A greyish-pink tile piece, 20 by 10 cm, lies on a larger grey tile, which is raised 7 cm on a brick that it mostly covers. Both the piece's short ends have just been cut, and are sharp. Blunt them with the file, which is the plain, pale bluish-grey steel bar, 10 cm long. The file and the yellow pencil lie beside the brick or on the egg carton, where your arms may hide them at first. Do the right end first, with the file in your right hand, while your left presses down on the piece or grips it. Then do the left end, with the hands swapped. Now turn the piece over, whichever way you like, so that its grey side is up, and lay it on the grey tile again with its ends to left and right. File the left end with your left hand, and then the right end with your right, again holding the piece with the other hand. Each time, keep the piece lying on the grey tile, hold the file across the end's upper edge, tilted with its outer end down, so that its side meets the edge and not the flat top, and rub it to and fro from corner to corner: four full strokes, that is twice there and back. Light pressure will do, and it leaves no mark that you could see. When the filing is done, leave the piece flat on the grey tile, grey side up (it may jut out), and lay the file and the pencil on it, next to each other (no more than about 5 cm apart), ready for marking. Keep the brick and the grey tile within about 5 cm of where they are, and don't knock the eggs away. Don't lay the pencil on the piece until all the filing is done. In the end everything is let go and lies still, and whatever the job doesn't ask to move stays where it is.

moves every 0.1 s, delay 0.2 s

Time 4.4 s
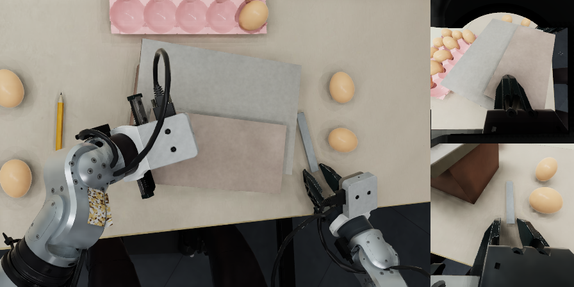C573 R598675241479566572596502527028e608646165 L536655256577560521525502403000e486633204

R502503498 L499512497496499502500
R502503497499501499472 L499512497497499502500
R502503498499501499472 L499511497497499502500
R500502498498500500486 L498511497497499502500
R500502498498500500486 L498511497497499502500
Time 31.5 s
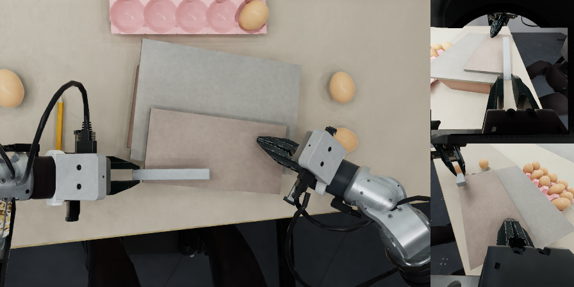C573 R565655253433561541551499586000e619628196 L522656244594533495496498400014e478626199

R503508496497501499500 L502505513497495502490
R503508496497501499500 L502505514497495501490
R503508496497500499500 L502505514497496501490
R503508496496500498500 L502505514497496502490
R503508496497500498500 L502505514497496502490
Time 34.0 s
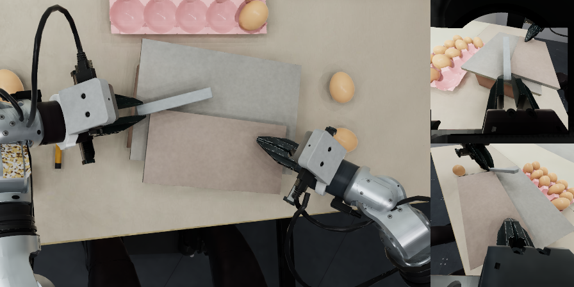C573 R565655253433561541552499586000e619628196 L524656263593534512517490402014e489626211

R503508496496500498500 L503504498
R502508495497501499500 L503504498
R502508495497501499500 L503504498
R503508496497501499500 L503504498
R503508495496500499500 L503504498
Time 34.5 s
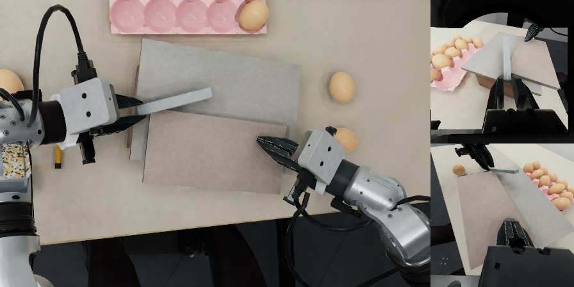C573 R565655253433561541552499586000e619628197 L524656263593535512517490402014e489626211

R503508496496500499500 L503504498
R502508496496500499500 L502504494
R502508495496500499500 L502505490
R503508495497500498500 L502505484499504501490
R502508496497500499500 L502505480498506500490
R503508496497501498500 L501505478499507500490
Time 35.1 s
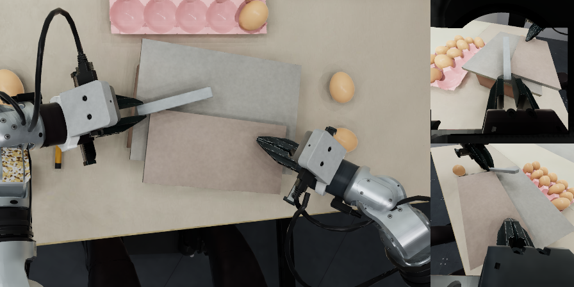C573 R565655253433561541551499586000e619628196 L524656263592535514518492402014e487625209

R503508496497501498500 L501505478499507500490
R503508496496501498500 L501505477499508500490
R503508495496500499500 L501505477498508500490
R503508495496500499500 L500505477498508500490
R503508496497500499500 L500505477498508500490
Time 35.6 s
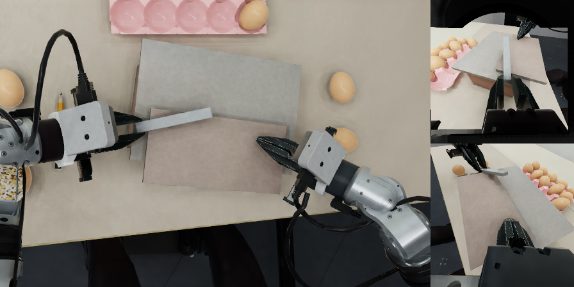C573 R565655253433562541552499586000e619628196 L523656256593535510512494401014e482625205

R502508496497500499500 L500505477499507501490
R502508495497500499500 L500505477499507501490
R502508496497500499500 L500505477499507501490
R503508496497500499500 L500505477499508500490
R503508496496500498500 L499505476498508500490
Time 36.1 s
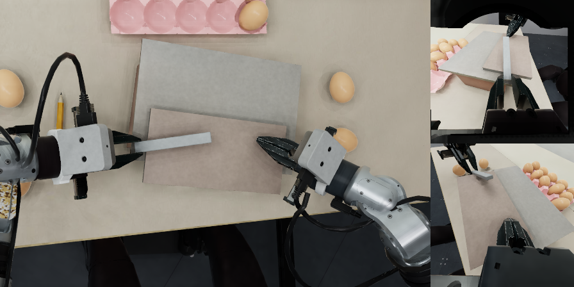C573 R565655253433561541551499586000e619628196 L523656250594535505506497400014e479624202

R502508495496500498500 L499505476498508500490
R502508495496501498500 L499505476498507501490
R502508496497501499500 L499505477499507501490
R503508496497501499500 L499506479499507501490
R503508496496500499500 L499506481498506501490
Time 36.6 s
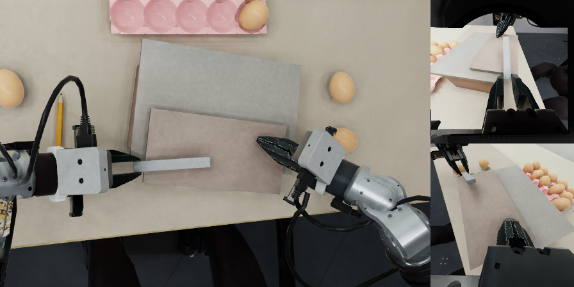C573 R565655253433562541551499586000e619628196 L522656244594534499500499400014e477623198

R503508495496500499500 L498503484497505501490
R502508495496500499500 L498500486497504501490
R505500495497501499500 L497497490497503500490
R507493495497501499500 L495493494498502500490
R513486492495502503514 L491488499499498500490
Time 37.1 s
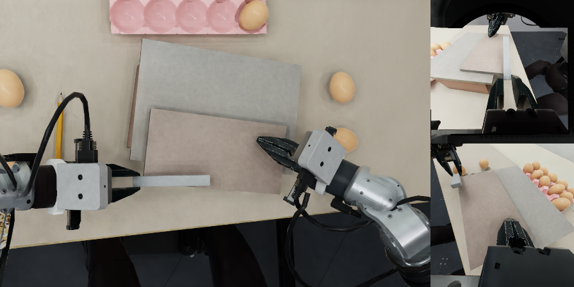C573 R565655253433562541551499586000e620627195 L522656239594535495495498400014e475622196

R515478491495503509507 L487482504500493500490
R516478488494506520505 L485480510502486500490
R513478486495509528500 L485482514503481499490
R513479486495511533507 L485483515503479499490
R515477487496512534506 L486482516503478499490
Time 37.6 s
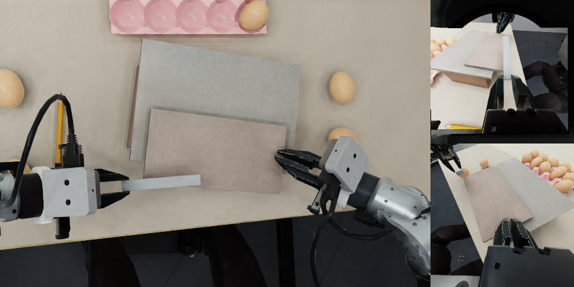C573 R573654245428558537558522579007e623627188 L517652240593538505508495400014e473617192

R512479491494511533507 L485482516503478500490
R510481493492510531500 L485482516503478500490
R503487498486508528506 L485482516503478500490
R498493499481506526500 L485482516503478500490
R494497500478504525505 L487485514503482500490
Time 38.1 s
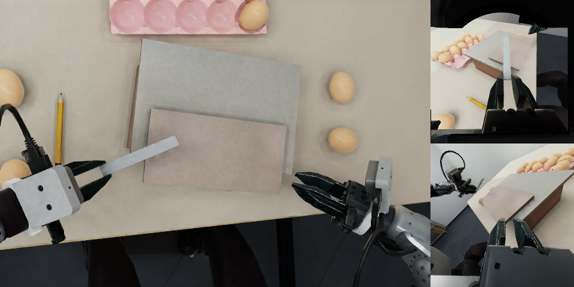C573 R577652238415530543552561560017e624631175 L510648246584540536540498408014e470609186

R493500499477504525500 L490487511503486500490
R493501499476504524506 L493490507503492499490
R494501499476504524500 L496492504502496499490
R494500500476505524505 L497493503
R495501500476505524500e486516503 L497493503
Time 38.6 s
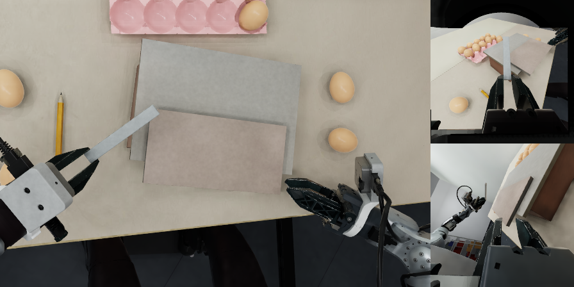C573 R574655235409515539527592527026e621636176 L506645249576539551556499417014e470605183

R496499501481504520500e485516503 L497494503
R498497503486504516500 L497494503
R502495505494503509500 L498494502
R502494506499503505500 L498496502
R502493506502502502500 L499497501
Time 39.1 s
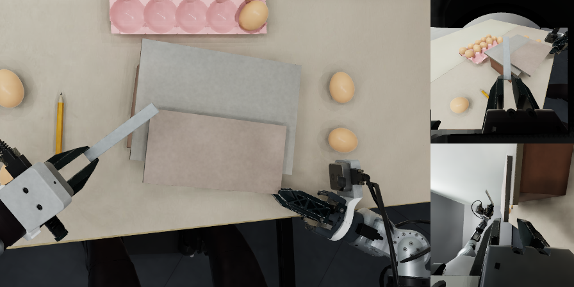C573 R571658233408503540501600497028e616640177 L506644249576539552557499418014e470605183

R501492506503502501500
R501493506503502501500
R501493506503502501500
R501494505503502501500
R501495503
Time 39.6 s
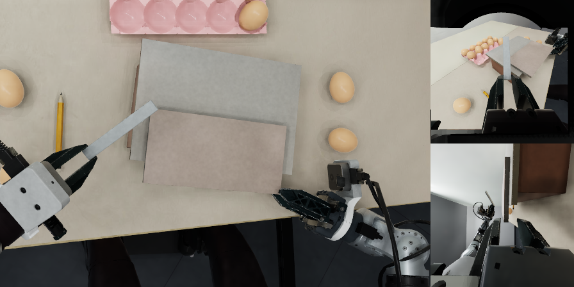C573 R572657234409502541501600497028e616640177 L506644249576538553557500418014e470604183

R501497502
hold
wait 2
R494500503
R489500505
R488501505
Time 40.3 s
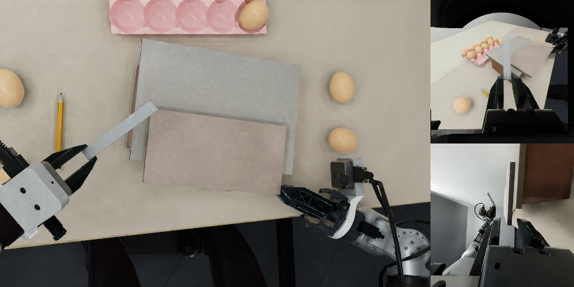C573 R572656235409500542500600499028e615641178 L506644249576538553557500418014e470604183

R489502503e487510503
R490502503e485511503
R492503503
R494504503
R495504501
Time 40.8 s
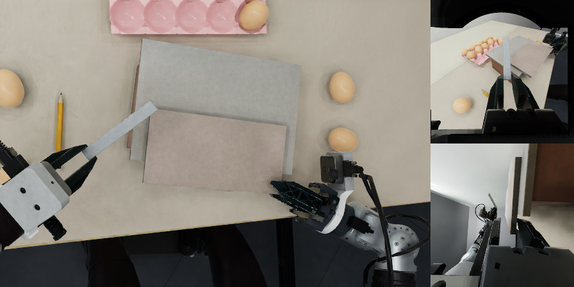C573 R567655238410499543499600500028e611644179 L506644249576538553557500418014e470604183

R494503501
R492502502e488507504
R493502502e488507503
R496503500
R500505499498499498471
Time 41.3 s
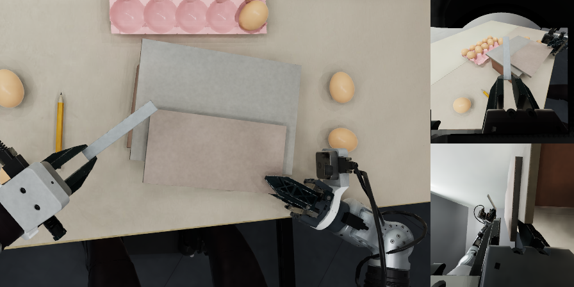C573 R564655239409498542498600500028e609645180 L506644249576538553557500418014e470604183

R498503498499499499471
R498502498499499500485
R498501498500499500492
R498501498499499500492
R498501499499499500492
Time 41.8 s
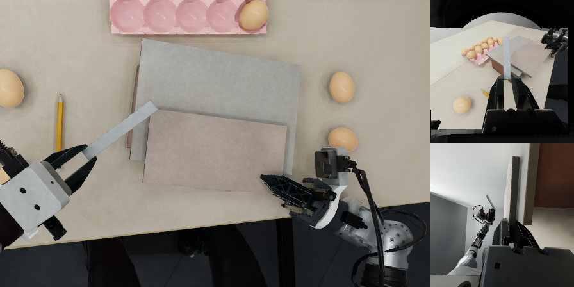C573 R565656239410500543500600499008e608646181 L506644249576538553557500418014e470604183

R498501499
hold
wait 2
R502501497500503500492
R506500496500506500492
R513500494500512499492
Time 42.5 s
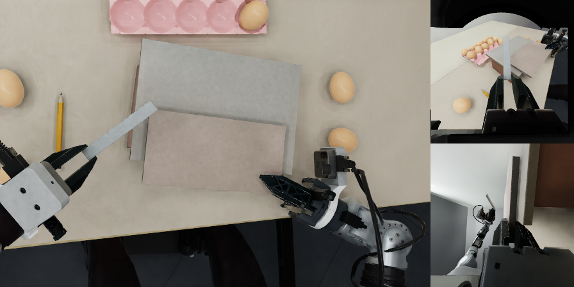C573 R564656239410500543499600498008e607647179 L506644249576538553557500418014e470604183

R519500494500516499492
R522500495501519499492e485508467
R524500496501520499492e481507469
R525500495501521498492
R526500494500521497492
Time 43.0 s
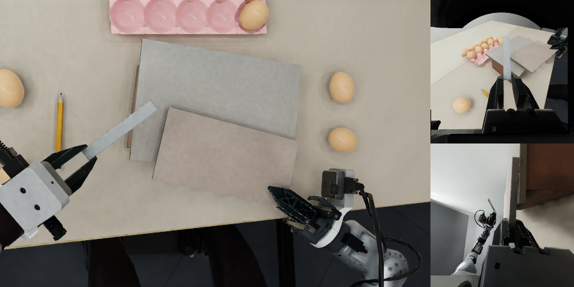C573 R569656235420499560498600498008e603648168 L506644249576538553557500418014e470604183

R521500496500517498492
R518500497500514498492
R512500499501509499492
R508500500501505499492e494501497
R505500501
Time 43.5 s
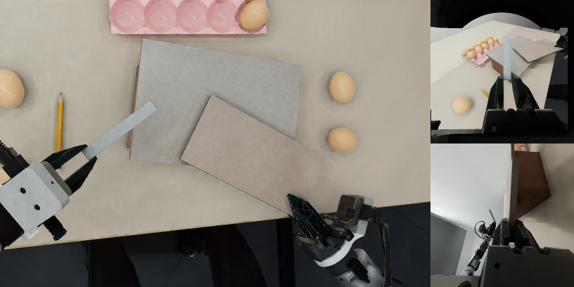C573 R576656232434501575499600498008e597649159 L506644249576538553557500418014e470604183

R504500501
R504500501500502500522
R503500501500502500522
R503500500500502500516
hold
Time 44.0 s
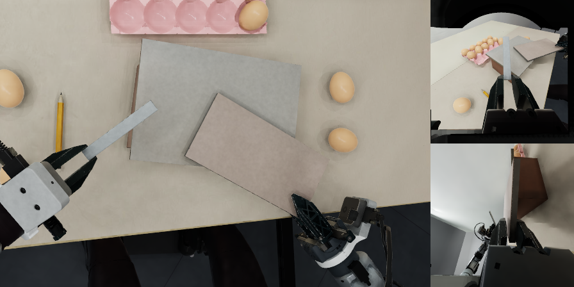C573 R577656232435501576500600499027e596649159 L506644249576538553557500418014e470604183

hold
hold
hold
R503501496
R505501493
R510500487500499500508
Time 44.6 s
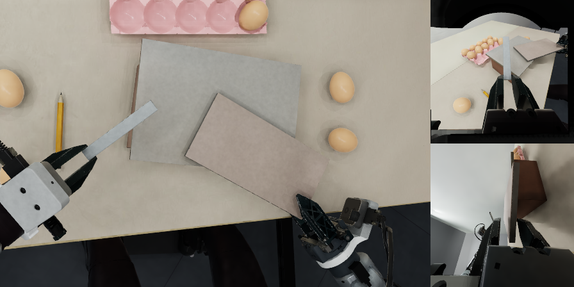C573 R578656232436501577499600499028e596649158 L506644249576538553557500418014e470604183

R514500482500499500508
R517499483500498500505
R519498487500497500500
R522498500499493499500
R524498510498490499500
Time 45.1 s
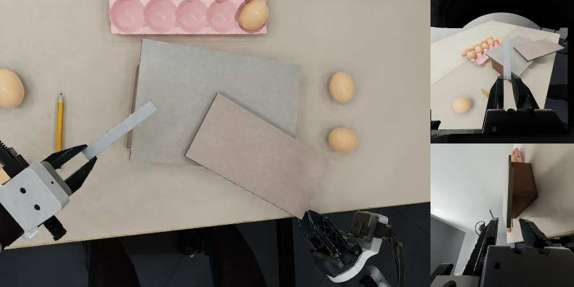C573 R583656226434502575501600499036e601646157 L506644249576538553557500418014e470604183

R524498518498487499500
R521499518497487500500
R513504510496492499500
R509505510495492499500
R506502512496490499500
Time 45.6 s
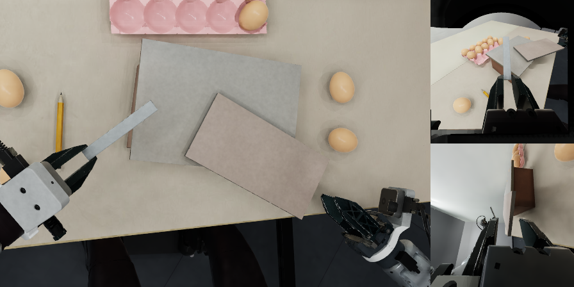C573 R592655232422505562504600497036e615641169 L506644249576538553557500418014e470604183

R506502512497491498500e519479526
R505505508496493498500e515480521
R504503509497494498500
R504501511499494499500
R505502509498495498500
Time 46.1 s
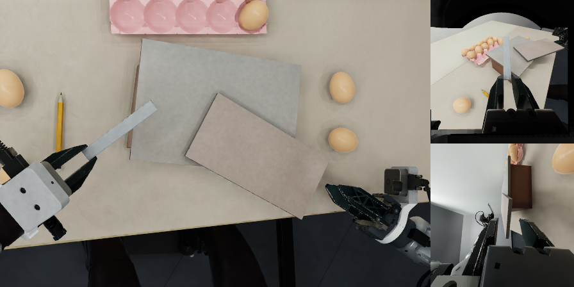C573 R593655236414508550506600495036e621635179 L506644249576538553557500418014e470604183

R506503507498497497500
R506502507498497497500
R506500508499496498500
R506500508499497498500
R506502504
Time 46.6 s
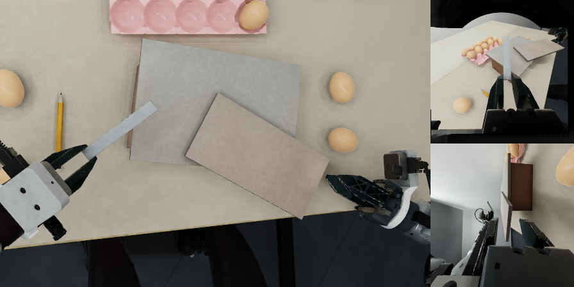C573 R594655239410509543507600494036e622631187 L506644249576538553557500418014e470604183

R506501502
R505498503
R504497504
R504497504
R504497504
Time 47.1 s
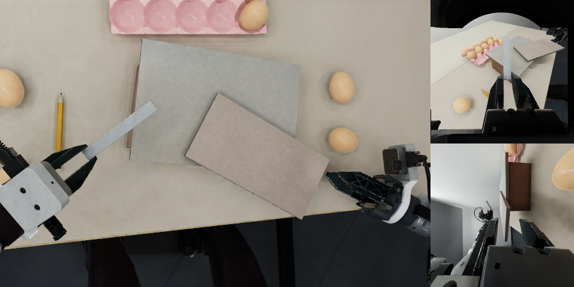C573 R594656239409510541508599492036e622629190 L506644249576538553557500418014e470604183

R503498503
R502498502
R501498501
hold
hold
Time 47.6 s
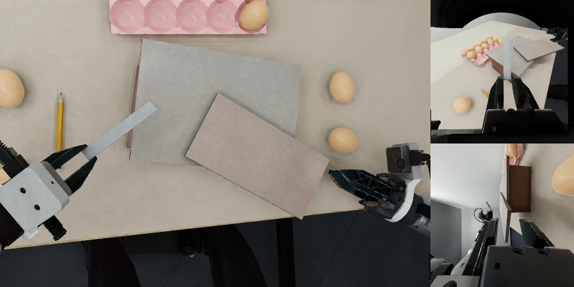C573 R595655240410511542509599493036e622629191 L506644249576538553557500418014e470604183

hold
hold
R493500503500499500495
R486501506500498500495
R480501509501497500492
R478500510501497501495
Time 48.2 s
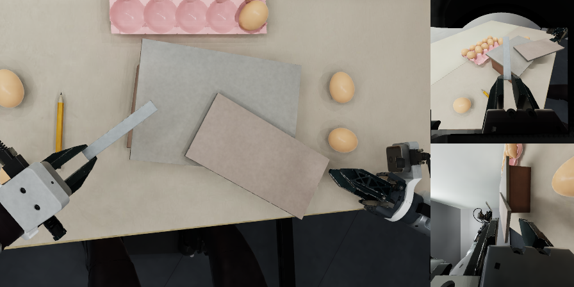C573 R593656241410512541510599492032e621629191 L506644249576538553557500418014e470604183

R481500509
R485499507500498501500
R488498505
R489499505
R489499504
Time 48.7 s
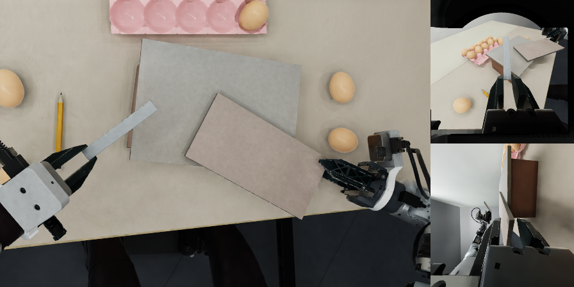C573 R587656244408512538510599493028e619631194 L506644249576538553557500418014e470604183

R490499504e499498503
R492497504e501496503
R492500503
R490500504
R493500503
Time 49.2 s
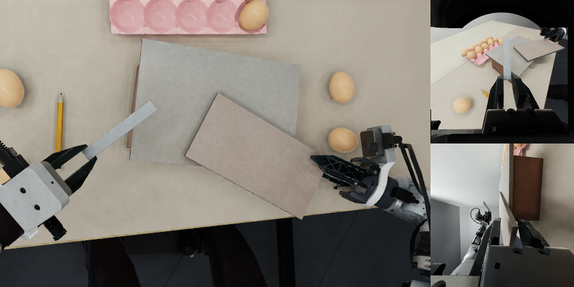C573 R583657245408512538510599493028e618631194 L506644249576538553557500418014e470604183

R494498502
R497497502
R497497502502499501471
R497498501501499501471
R498500501501499500486
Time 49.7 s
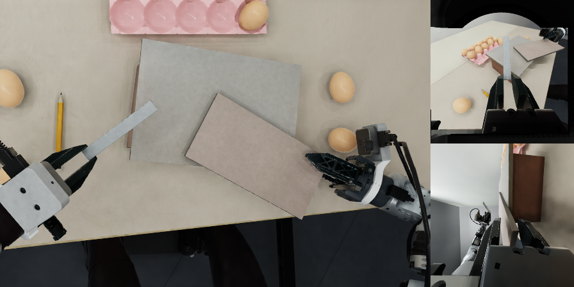C573 R582657246408512538510599493014e618632195 L506644249576538553557500418014e470604183

R499508499498499496492
R500508499498499496492
R500508498498499497492
R500507498498500497492
R501507498499500497492
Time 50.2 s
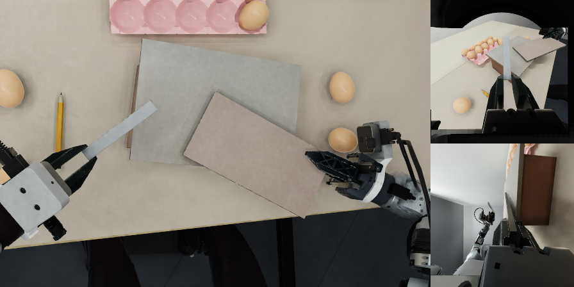C573 R581654247408507538506600496008e617631195 L506644249576538553557500418014e470604183

R501506499499500497492
R501506499498500497492
R501506498498500497492
R501506498
R501506499
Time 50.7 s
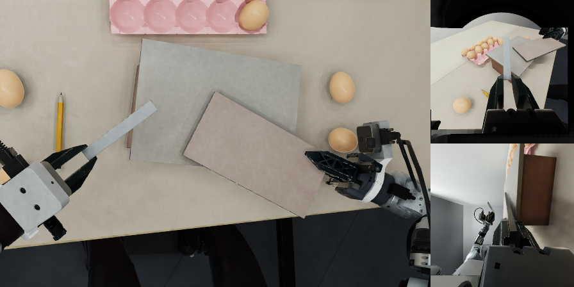C573 R581654247408507538506600496008e617632195 L506644249576538553557500418014e470604183

R501506499
R501506498
R501506498
R501506499
R501506499
R501506498
R501502499500500500492
R501497499502501502492
R500489498505503504492
R500481498508505505492
R499472500511506503492
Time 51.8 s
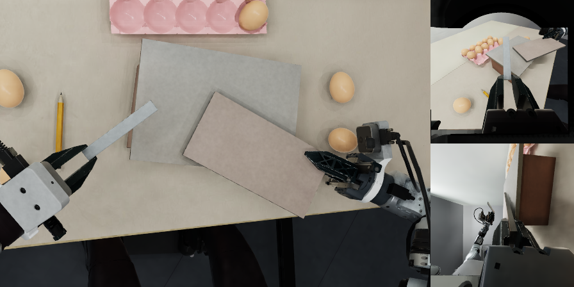C573 R581654246408507539506600497008e618633193 L506644249576538553557500418014e470604183

R497464502513507502492
R496458503516508500492
R496454503519508499492
R496451502527506495492
R494448500535504492492e493511489
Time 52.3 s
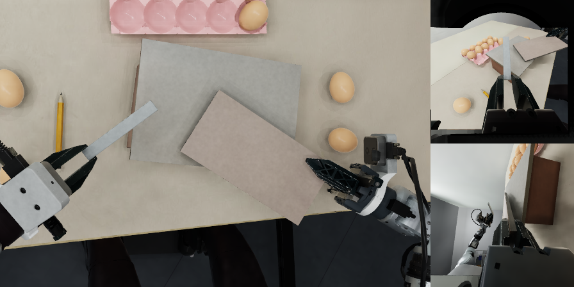C573 R580649245413511548516598506008e618637185 L506644249576538553557500418014e470604183

R491448496540500489492e491512493
R491452495541500485492
R493458493540499482492
R491460492540498483492
R491464492540496482492
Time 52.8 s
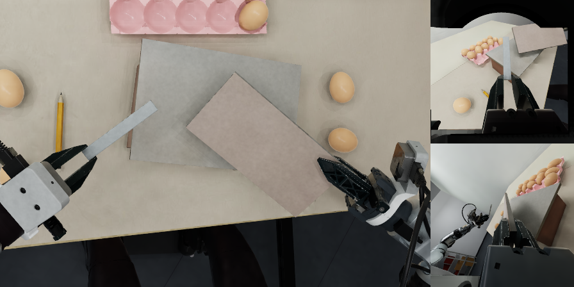C573 R579637246419511558544577546008e616640179 L506644249576538553557500418014e470604183

R490468491540496481492
R489473490539495480492
R487478489538494479492
R487483489538493478492
R487487488537493478492
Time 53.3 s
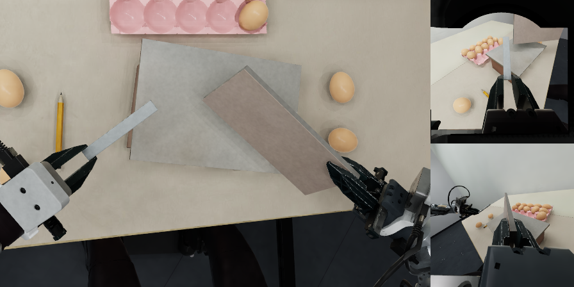C573 R577628246423508563563525573008e616641176 L506644249576538553557500418014e470604183

R487493488537493477492
R486497488536492476492
R486503488536492475492
R488508488535492475492
R488513488535492475492
